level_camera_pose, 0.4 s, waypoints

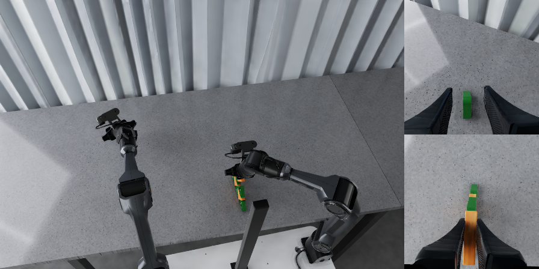R 140 1074 628, -12 92 37, 98 5 19, 13. L -365 1112 866, -44 63 64, 82 -2 58, 39. Camera 1206, 0 80 60, 100 0 0
R535768407488592537598505519013 L409778467456563564582498558039

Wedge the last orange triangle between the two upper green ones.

R535772406491593535598503518006 L408789467456564563582499558040
